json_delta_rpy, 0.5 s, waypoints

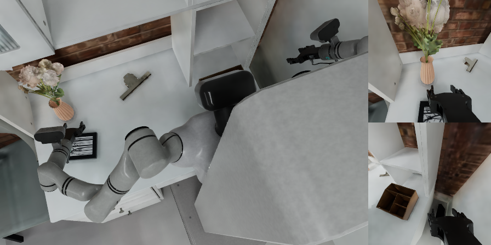R 237 -429 219, 54 20 -82, 36 -93 1, 64. L 322 491 68, 76 -19 -63, -24 -97 0, 63. Camera -211 203 1203, 32 -12 -94, -35 -94 0

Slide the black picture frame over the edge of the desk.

{"left": {"position": {"x": -4.9, "y": -2.9, "z": -7.9}, "rotation": {"roll": 0.6, "pitch": 3.2, "yaw": -2.1}, "grip": 1.00}}
